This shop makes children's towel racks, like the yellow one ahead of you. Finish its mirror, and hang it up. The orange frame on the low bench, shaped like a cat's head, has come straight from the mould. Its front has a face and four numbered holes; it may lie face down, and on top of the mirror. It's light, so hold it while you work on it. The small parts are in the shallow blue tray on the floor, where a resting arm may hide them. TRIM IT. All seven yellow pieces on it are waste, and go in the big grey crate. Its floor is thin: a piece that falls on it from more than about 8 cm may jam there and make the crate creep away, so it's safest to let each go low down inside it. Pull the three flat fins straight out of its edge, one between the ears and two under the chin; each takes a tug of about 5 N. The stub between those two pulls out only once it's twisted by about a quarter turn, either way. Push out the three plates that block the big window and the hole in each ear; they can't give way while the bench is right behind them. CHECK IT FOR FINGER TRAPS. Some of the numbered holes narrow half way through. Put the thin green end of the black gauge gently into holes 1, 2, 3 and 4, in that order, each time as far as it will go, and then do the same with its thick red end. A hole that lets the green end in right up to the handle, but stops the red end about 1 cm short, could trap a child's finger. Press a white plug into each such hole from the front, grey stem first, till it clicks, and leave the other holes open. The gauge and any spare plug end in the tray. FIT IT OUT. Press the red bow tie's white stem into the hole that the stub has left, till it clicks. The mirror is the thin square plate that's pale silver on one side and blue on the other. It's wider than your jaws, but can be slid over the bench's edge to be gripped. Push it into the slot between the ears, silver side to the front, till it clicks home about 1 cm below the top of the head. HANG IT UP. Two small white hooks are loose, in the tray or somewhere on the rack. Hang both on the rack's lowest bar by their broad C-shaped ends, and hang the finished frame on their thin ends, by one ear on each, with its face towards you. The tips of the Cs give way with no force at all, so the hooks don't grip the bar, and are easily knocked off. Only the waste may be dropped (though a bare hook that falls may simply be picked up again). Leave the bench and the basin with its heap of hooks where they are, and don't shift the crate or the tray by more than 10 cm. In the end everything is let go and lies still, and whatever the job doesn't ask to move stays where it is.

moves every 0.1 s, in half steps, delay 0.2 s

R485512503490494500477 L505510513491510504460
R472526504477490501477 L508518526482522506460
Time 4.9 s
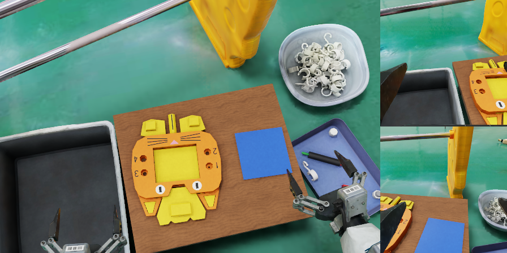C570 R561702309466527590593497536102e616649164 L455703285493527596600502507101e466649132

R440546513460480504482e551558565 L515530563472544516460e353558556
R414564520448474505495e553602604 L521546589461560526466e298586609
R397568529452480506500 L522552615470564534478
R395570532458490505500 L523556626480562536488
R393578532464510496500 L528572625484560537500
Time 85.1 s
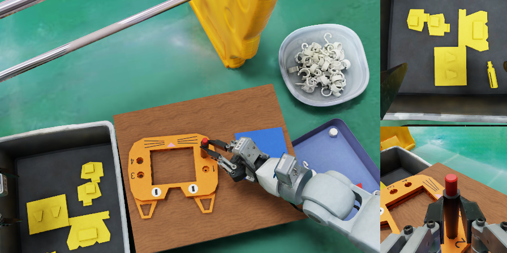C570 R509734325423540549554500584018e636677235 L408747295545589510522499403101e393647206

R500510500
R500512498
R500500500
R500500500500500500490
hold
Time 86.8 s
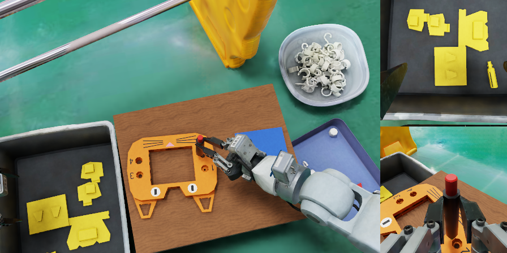C570 R504726324423539549554499584018e635678236 L408747295545589510522499403101e393647206

R438494482
R434496481
R435496479498500500490
R437498480e460526516
R440496485e460524516
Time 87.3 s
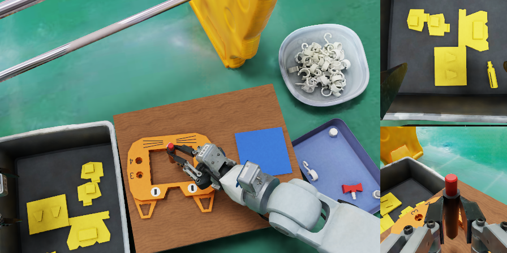C570 R488726318422540549553500585018e625686236 L408747295545589510522499403101e393647206

R443498481
R462498487
R471502492
R475504494
R475504494
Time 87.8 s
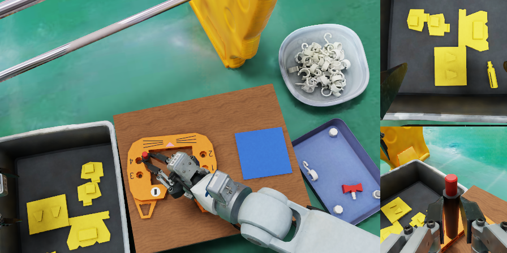C570 R476726314422540549553500584018e616691237 L408747295545589510522499403101e393647206

R480504496
R484502499
R486502497
R490500500e495502513
R492506500e497500514
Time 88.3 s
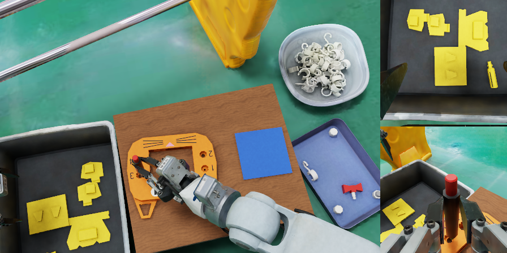C570 R472727313422540549553500585018e613693237 L408747295545589510522499403101e393647206

R492508500
R496508501
hold
R499496504
R500496502
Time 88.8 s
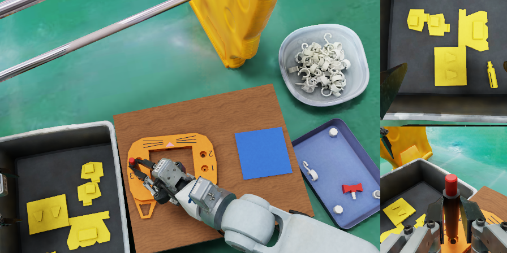C570 R470729312423540549553500585018e612693239 L408747295545589510522499403101e393647206

R500496502
R500496502
R500496502
R500496502
R500496502
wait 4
R502506502
R502512502
R502516502
R500518500
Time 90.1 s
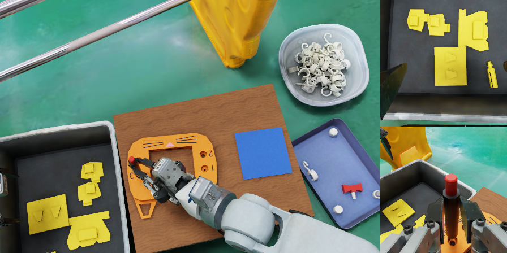C570 R470729313423540549554500584018e612693239 L408747295545589510522499403101e393647206

R498518498
R498518498
R498518498
R498518498
R500518498
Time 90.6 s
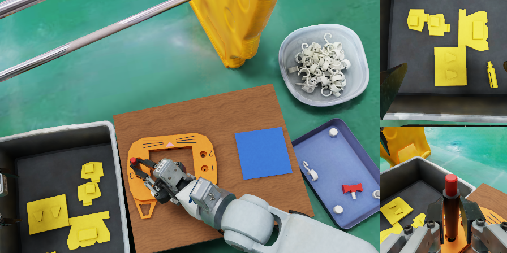C570 R470732313423540549554500584018e611693239 L408747295545589510522499403101e393647206

R500500500
R500500500
hold
R502504500
hold
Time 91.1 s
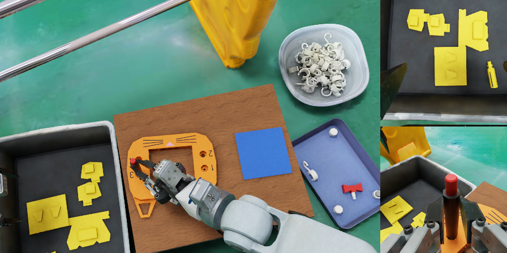C570 R470734313423540549554500584018e611693239 L408747295545589510522499403101e393647206

R500496500
R500490500
R500476500
R502464500
R499462516
R497466530
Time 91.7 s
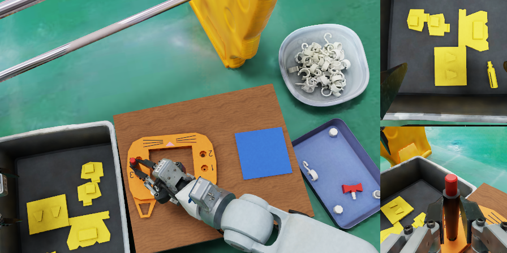C570 R470730313423540549553500585018e611693240 L408747295545589510522499403101e393647206

R497484534
R496496528
R498508520
R498506518
R497506514e500498520
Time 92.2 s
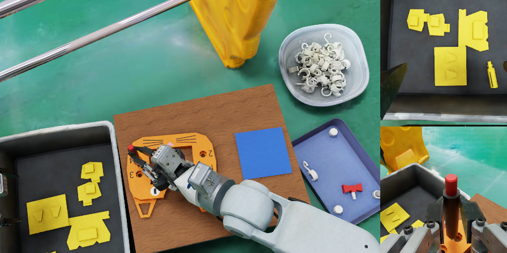C570 R470726319423540549554500584018e610693243 L408747295545589510522499403101e393647206

R497504512e500496520
R500510508
R501514506
R500512502
R500506500
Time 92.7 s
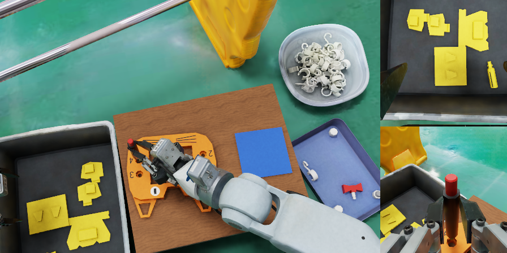C570 R469728322423540549554500584018e610693246 L408747295545589510522499403101e393647206

hold
hold
R499504496
R498508491
R500514492
R499518494
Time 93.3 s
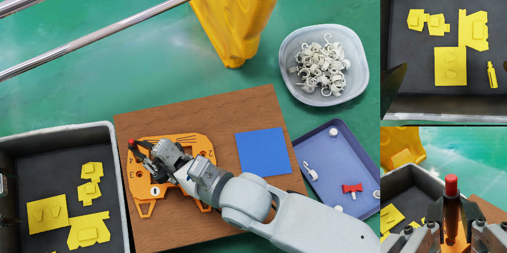C570 R469728322422539549554500584018e610693246 L408747295545589510522499403101e393647206

R501518496
R499518496
R499518496
R499518496
R501518496
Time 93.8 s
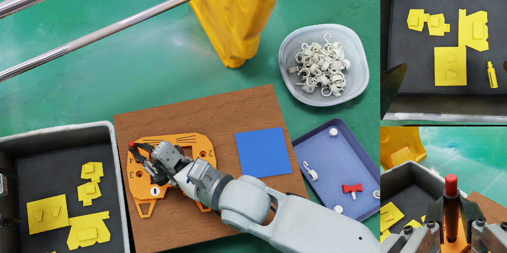C570 R469731322423539549554500584018e609693246 L408747295545589510522499403101e393647206

R501518496
R499518496
R499518496
R499516494
R501518494
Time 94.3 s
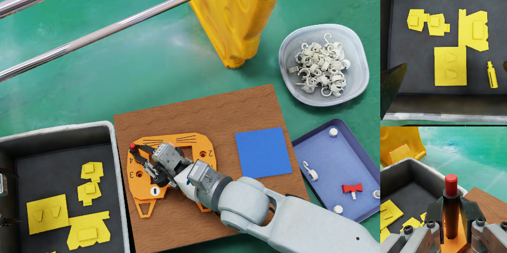C570 R469734322422539550554500584018e609693245 L408747295545589510522499403101e393647206

R500500500500500500490
hold
hold
hold
hold
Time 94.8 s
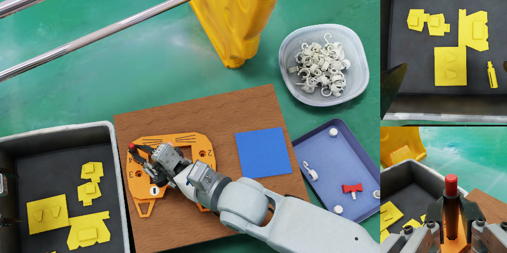C570 R469734322422538550554500584018e608693245 L408747295545589510522499403101e393646205

R500494500 L511496505500490498460
R500484500 L523492509501478496460
R500460500 L548484517500452492460
R502444502500502502490 L569476523499432487463
R508446510488512516490 L586472519498426481475
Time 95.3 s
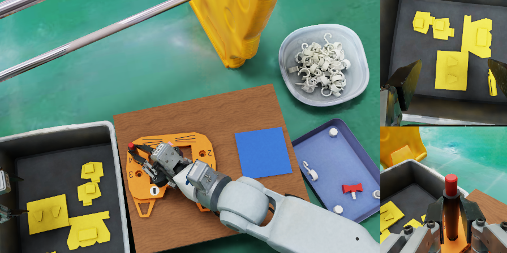C570 R469732322422540549554500584018e608694244 L412745298545587520542499409061e392644201

R517458514476520525490 L596472519499424477486
R533484519456534540490 L597474517498424473500
R539494527446542551490 L599472518501426467500
R546508531442546557490e475508417 L597472517502426462500
R548514531442544557490e475504427 L599472518503428458500
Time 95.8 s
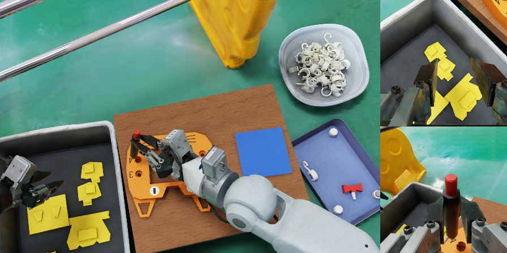C570 R474722326424532556564539566018e606695234 L432737307537578551590484460037e394641188

R548516531444542559490 L598468522506432452500
R546510531445540564490 L596464527509434449500
R549512529445538564490e478498452 L592464529511434443500
R550512532447536566490e487498468 L594462529513436439500
R547512529451532565490 L590466528516442438500
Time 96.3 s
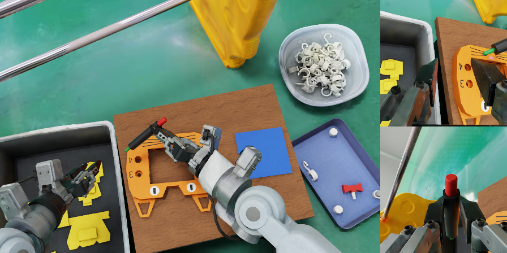C570 R484723334430523568539591510018e598696217 L455729314526560576582444515037e410658174

R545514528453532563490 L592468527517446434500
R533512519465522546490e498498491 L587472525517452434500
R524510513477514530490e524498513 L585472525519456434500e661566476
R509504506491506512490 L560484517512468454500e624544486
L541496509507480469500
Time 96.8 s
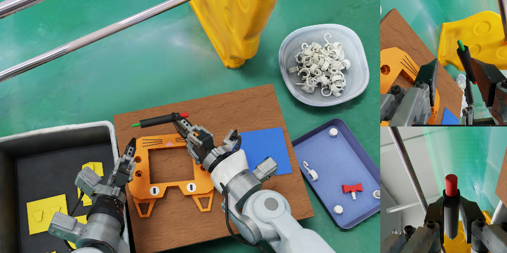C570 R494725340438517577490595471018e596696212 L477719322512533594522407530037e442680165

Re520500519 L513498505503490486500
Re522498519 L506504499
L498504498
hold
hold
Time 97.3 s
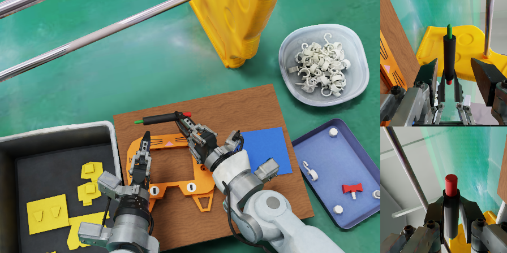C570 R494725340438516577489595471018e599695214 L481719323509530595511405529037e455685164

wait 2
L499506512
L501510525
L502512539
L504514540
L502512537e483518539
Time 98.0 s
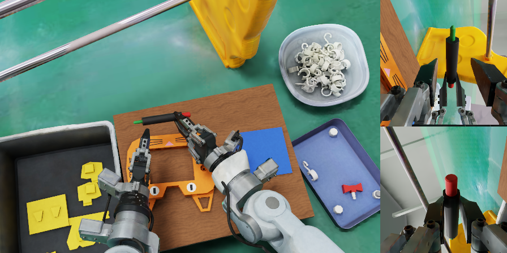C570 R494725340438516577489595471018e599695215 L480720327508530595511405529037e455687167

L502512529e478512534
L502506517
L503504513
L503504515
L500504516
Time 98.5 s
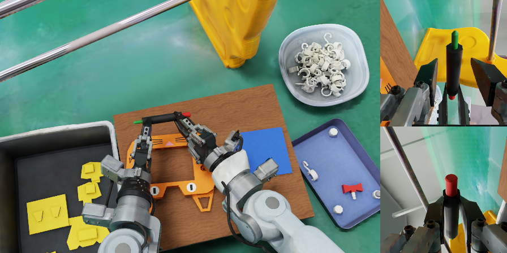C570 R494725340438516577489595471018e599695215 L481723333508530595511405529037e453690174

L503506515e483504521
L503504513e482502518
L503502513
L502504511
L501504506500500500470
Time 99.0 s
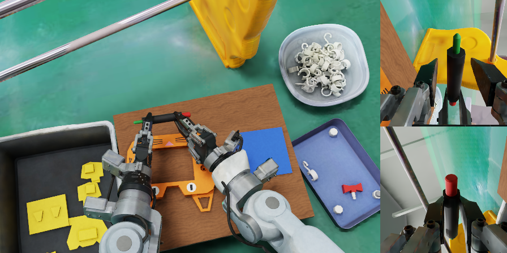C570 R494725340438516577489595471018e599695215 L481724336508530595511405529037e452691177

L501500504500500500470
L502498502500500500479
L502500500500500500490
L502500500500500500490
L502498500500500500490
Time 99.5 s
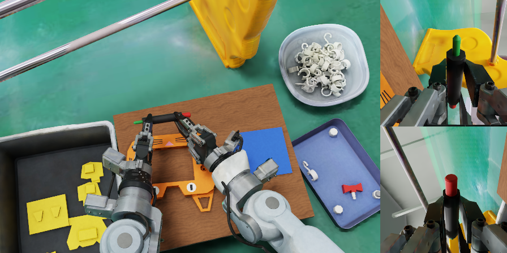C570 R494725340438516577489595471018e599695215 L481724337508530595510405529017e452692178

L502498500
L502500500
hold
hold
R500500500500500500519
R500500500500500500519
R500500500500500500516
R500500498500500500505
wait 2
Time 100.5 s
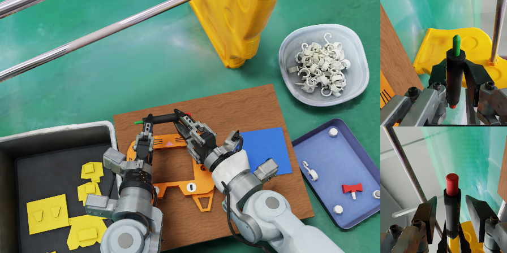C570 R494725340438516577489595471036e599695215 L481724337508530595511405529017e452692178

hold
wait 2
R506500491
R514498485
R533498472512496492500e557482500
R547496465524492485500e577474503
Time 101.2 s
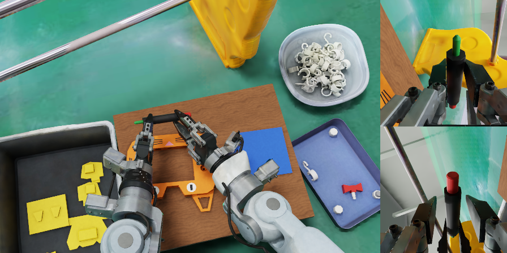C570 R495725338438516577489595471036e603694214 L481724337508530595511405529017e452692178

R556504467545486465500 Le485498505
R559506474561482454500 Le483498504
R568514480569480448500 L507500495504508511490
R567518482569480446500 L517500489507514522490
R567516486571480446500 L538502476514530546490
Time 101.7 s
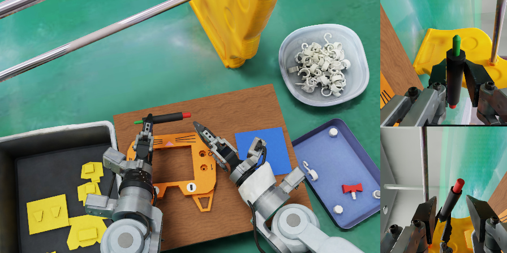C570 R509723331431502573520597516036e619687218 L482724337509529595514405528018e447690179

R568514488573478447500 L557502465519542564490
R570516489573480447500 L564508459521548572490
R570514491573480447500 L566504459522550575490
R568512490571480448500 L567506457522550575490
R569508495568482450500 L567502457522548575490e446474521
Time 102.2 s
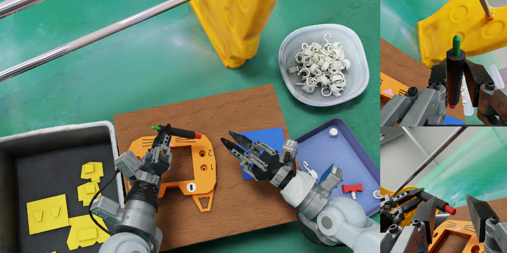C570 R525726326417495556548546575036e634679226 L494724329528523593568427498018e433685181

R552506497549488464500 L569500458522548575490e452476524
R534504501531492478500e503496488 L566498459522548575490
R514502501514496491500e487512477 L554504467519542562490
R509500506 L545510473516534549490
R503500503 L526518483508520528490
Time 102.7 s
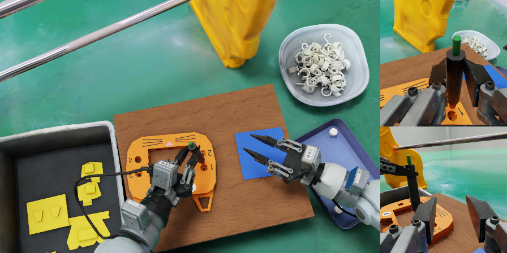C570 R535727324411499545545500589036e640673229 L509725319547531582588487454018e421679187

L514518491502508511490
Re485512482 L505512497
Re487512483 L500508498
hold
hold
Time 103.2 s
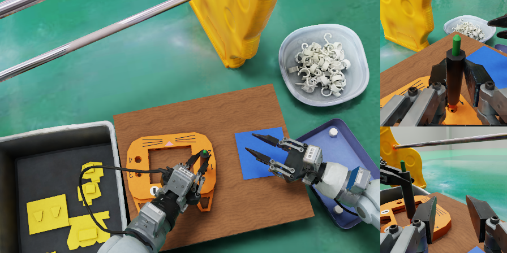C570 R535727324411499545545500589036e638675226 L513728317551534579584500446018e418678191

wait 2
L502506500
L502512500
L502514500
L502514500
L502514500
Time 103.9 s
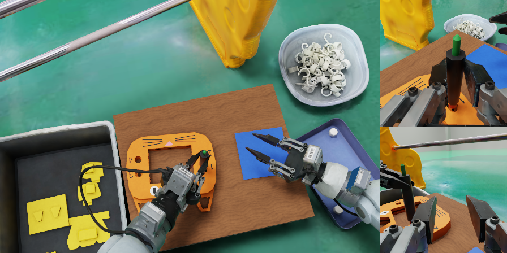C570 R535727325411499545545500589036e637676225 L513730317550534579584500446018e419678191

L502514498
L502514498
L502514500
L502514500
L500514500
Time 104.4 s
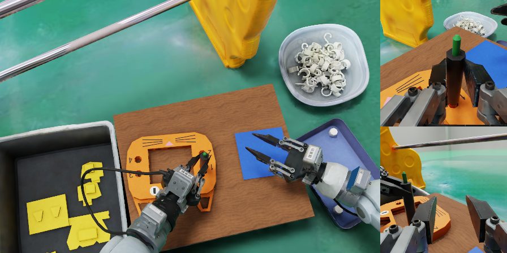C570 R535727325411499545545500589036e637676225 L513733317550534579584500446018e420679192

L500516498
L500500500
L500500500500500500490
hold
hold
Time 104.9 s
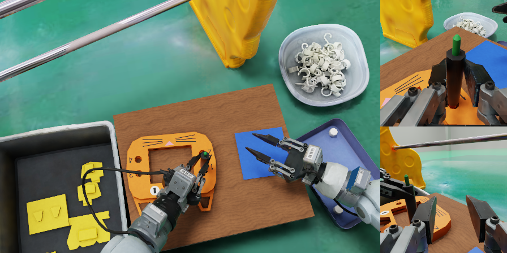C570 R535727325411499545545500589036e637676225 L514734318551533579584500446018e420680192

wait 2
L500494498
L500484498
L499468504
L499454514
L496466526
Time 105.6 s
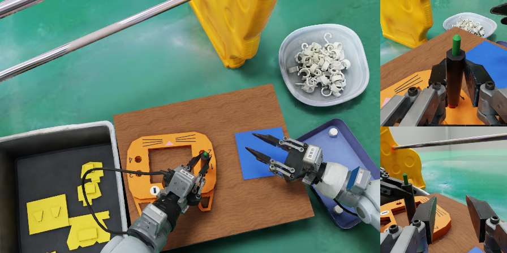C570 R535727325411499545545500589036e637676225 L514732318551534579584500446018e420680192

L497480530
L496496528
L497498522
L496498520
L498498518
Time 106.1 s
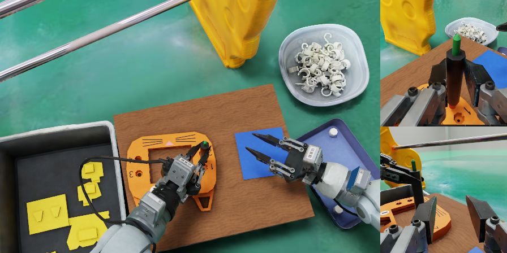C570 R535727325411499545545500589036e637676225 L513728323551533579584500446018e420680195

L499504514
L497508512
L498508510
L498502508
L501498504
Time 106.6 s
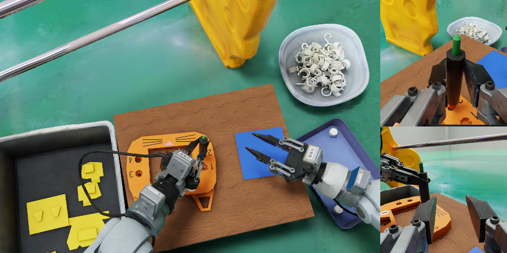C570 R535727325411499545545500589036e637676225 L513729326551534579584500446018e421681197

L502496502
L502496502
L502496500
L502496500
L502496500
L502496502
L502496502
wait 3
L502502502
L503508503
L502516502
L500518500
L498512500
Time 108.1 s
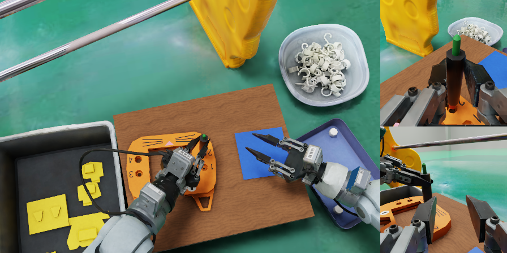C570 R535727325411499545545500589036e637676225 L513730327551533580584500446018e421682197

L500510500
L500512500
L500512500
L500512500
L500512500
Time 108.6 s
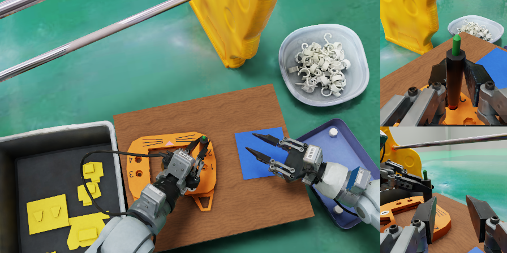C570 R535727325411499545545500589036e637676225 L513733327551533580584500446018e422683198

L500510500
L500500500
hold
hold
hold
